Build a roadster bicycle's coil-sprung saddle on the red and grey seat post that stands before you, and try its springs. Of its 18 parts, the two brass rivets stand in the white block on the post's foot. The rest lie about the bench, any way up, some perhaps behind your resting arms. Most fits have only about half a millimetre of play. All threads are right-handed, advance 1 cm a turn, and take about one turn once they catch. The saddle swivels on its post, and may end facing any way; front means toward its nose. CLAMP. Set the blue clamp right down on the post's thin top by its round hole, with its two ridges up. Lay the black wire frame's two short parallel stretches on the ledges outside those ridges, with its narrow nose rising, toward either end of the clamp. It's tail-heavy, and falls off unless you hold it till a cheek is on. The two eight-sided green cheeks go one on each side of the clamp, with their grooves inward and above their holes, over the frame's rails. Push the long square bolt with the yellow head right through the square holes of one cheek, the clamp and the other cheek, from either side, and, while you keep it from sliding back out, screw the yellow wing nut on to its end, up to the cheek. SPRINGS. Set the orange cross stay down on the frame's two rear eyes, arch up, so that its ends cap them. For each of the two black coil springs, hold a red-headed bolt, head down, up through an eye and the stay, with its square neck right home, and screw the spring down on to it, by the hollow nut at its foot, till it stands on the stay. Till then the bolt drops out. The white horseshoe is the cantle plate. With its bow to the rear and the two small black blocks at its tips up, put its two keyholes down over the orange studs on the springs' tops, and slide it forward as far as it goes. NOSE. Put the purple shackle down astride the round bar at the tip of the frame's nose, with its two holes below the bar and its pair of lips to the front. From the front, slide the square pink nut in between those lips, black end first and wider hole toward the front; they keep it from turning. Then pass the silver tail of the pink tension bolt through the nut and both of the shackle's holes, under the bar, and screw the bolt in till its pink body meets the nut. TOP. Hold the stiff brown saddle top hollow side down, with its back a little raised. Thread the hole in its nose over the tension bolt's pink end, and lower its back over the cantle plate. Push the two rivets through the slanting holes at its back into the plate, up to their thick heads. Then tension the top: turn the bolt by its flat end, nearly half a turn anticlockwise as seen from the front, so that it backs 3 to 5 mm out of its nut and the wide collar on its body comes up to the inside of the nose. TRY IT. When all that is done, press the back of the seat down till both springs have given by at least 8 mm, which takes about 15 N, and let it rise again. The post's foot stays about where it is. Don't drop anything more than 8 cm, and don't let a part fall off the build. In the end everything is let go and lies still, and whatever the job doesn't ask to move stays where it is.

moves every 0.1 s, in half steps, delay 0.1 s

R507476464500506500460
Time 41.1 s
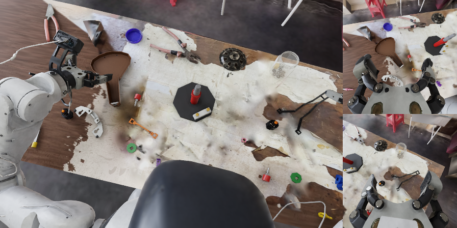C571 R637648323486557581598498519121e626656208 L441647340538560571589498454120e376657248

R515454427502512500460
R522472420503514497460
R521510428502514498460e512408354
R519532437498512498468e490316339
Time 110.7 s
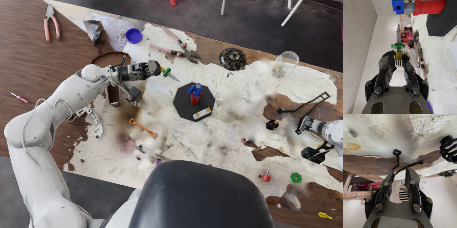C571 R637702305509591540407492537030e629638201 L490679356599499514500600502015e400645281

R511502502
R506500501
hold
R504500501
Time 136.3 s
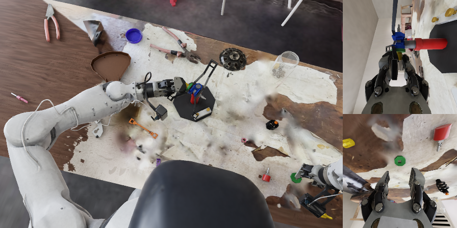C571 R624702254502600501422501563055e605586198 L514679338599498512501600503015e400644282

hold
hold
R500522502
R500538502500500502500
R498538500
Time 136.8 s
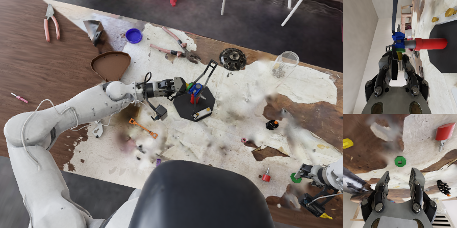C571 R624704254501600501422501563055e606587198 L514679338599498512501600503015e400644282

R500532500
R500526502
R500522500
R500518502500498500500
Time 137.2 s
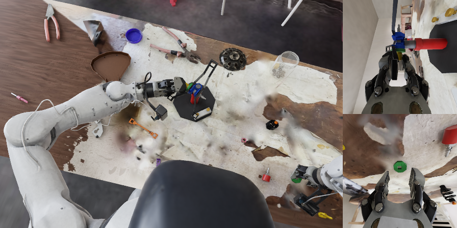C571 R624710254500600501422500563055e610590201 L514679338599498512501600503015e400644282

R500510500
R498508502
R498512502
R500516502
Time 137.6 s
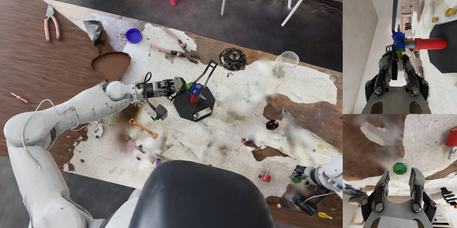C571 R624713254500600501422500562055e611592202 L514679338599498512501600503015e400644282

R500514502
R500508502500500500460
R500502500500500500460
R500500502500500500460
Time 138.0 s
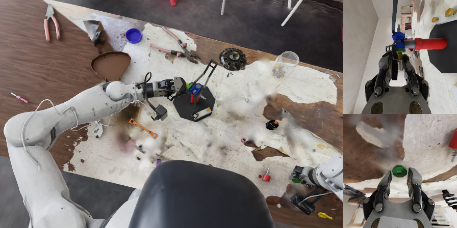C571 R624715254500600500422500562039e612593203 L514679338599498512501600503015e400644282

R500500502500500500464
R500500500500500500464
R500500500500500500464
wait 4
R500470500
R500442500
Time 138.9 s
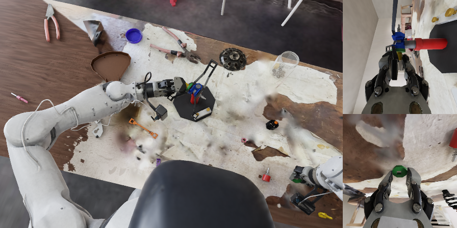C571 R624714254500600500422500562037e611592202 L514679338599498512501600503015e400644282

R485430516508500507490
R469434527513500512490
R457456538516500517490
R446474544519500521490
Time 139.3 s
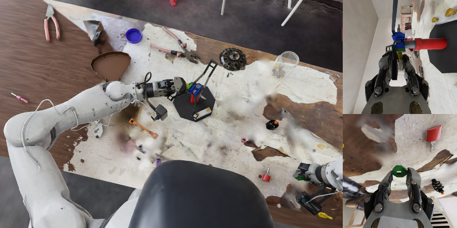C571 R619702257494600505422492562037e608588197 L514679338599498512501600503015e400644282

R451486537516500519490
R449486540516498519490
R444484545519498522490e510512492
R449484540517500521490e509510494
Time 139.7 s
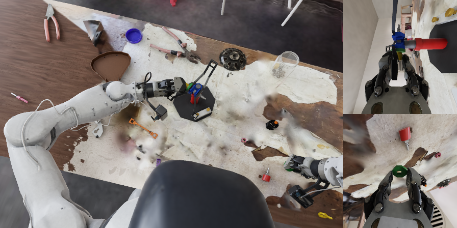C571 R607698267477595519425470559037e610591193 L514679338599498512501600503015e400644282

R453486537516500519490
R446484542519500521490
R449486538516500519490
R449486538517498521490
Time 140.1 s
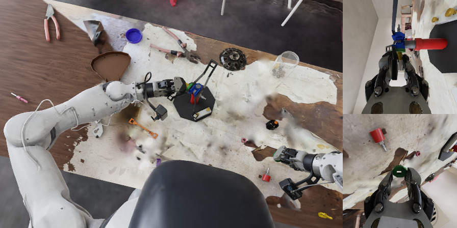C571 R598696274465589529430455555037e613594191 L514679338599498512501600503015e400644282

R444484543519498522490
R451486537516500519490
R448486536514500519490
R443486541517500523490
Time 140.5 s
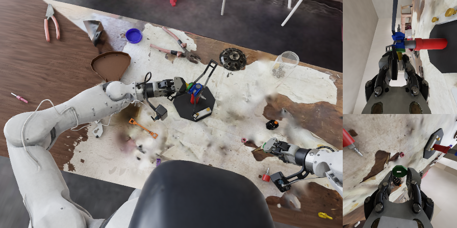C571 R588693282453579539437439548037e617600191 L514679338599498512501600503015e400644282

R449488538517500521490
R448488536514500519490e517528515
R443484541517498523490e516532519
R448488534514498519490
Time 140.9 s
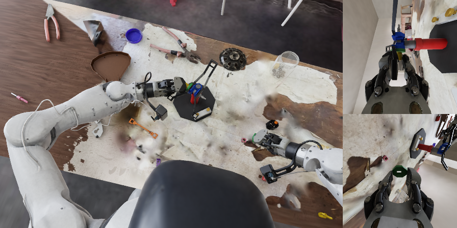C571 R577689290442566548447425539037e621607193 L514679338599498512501600503015e400644282

R452490535514500519490
R445486540517500523490
R453490537515500521490
R452490535514500519490
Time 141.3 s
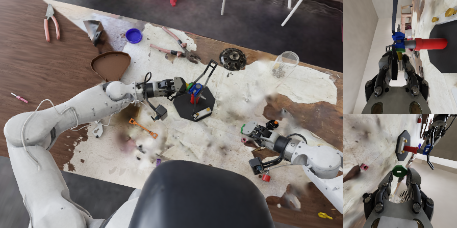C571 R567686298433550554459414529037e625614197 L514679338599498512501600503015e400644282

R447488540515500521490
R450492535512500520490
R450494535514500519490
R445490538517500521490
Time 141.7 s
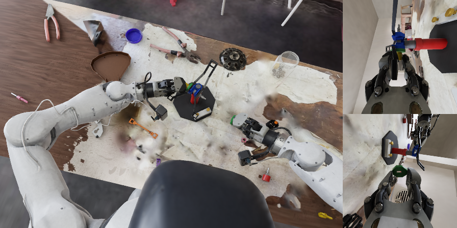C571 R557683306427533559473406518037e625618206 L514679338599498512501600503015e400644282

R452496533512498518490
R452496533512498518490
R453492537514500519490
R454496532512500518490
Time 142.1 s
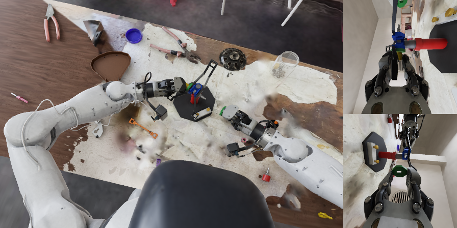C571 R547679313423514562487401506036e623622218 L514679338599498512501600503015e400644282

R470502521506500511490e493526532
R477502515504500507490e494522522
R479498517503500505490
R479498517503500503490
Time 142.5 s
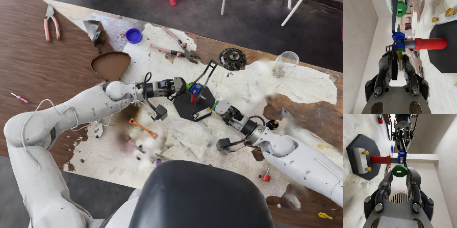C571 R541679317422505562495400501036e621626225 L514679338599498512501600503015e400644282

R483498514503500503490
R486498511
R488498511503500503490
R488498511e500520508
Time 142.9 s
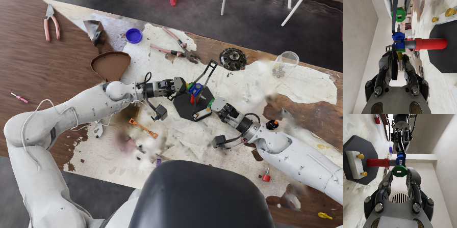C571 R537678320422502562497400499036e619627229 L514679338599498512501600503015e400644282

R488502511501500504490e501522506
R490498510
R495500507
hold
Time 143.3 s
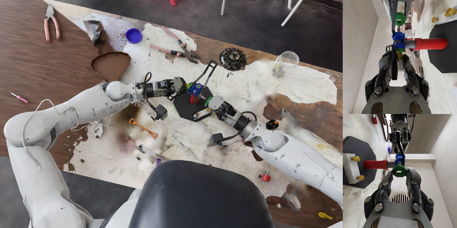C571 R535678322421500562499400498036e619630230 L514679338599498512501600503015e400644282

hold
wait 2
R497498503
R493498506502500500490
R495500505
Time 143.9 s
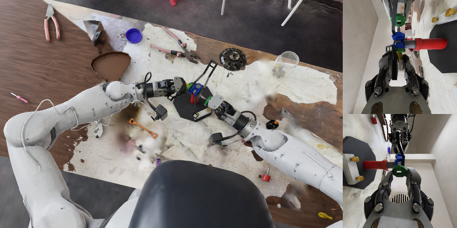C571 R535678322421500562499400498036e619630231 L514679338599498512501600503015e400644282

hold
hold
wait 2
R497500503
R491498506
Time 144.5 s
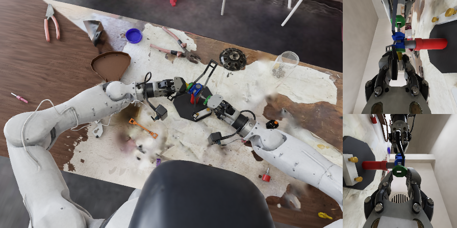C571 R534678323421499562499400497036e618630232 L514679338599498512501600503015e400644282

R491498506
R491500508
R490502508
R491500506e502514502
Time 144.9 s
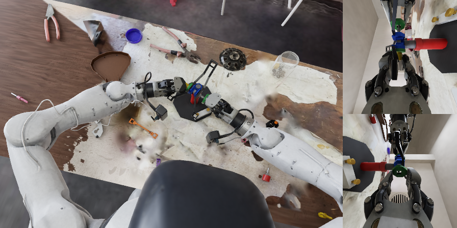C571 R532678324421499562499400497036e617630233 L514679338599498512501600503015e400644282

R491500506e502516500
R494500510
R493500508
R491500508
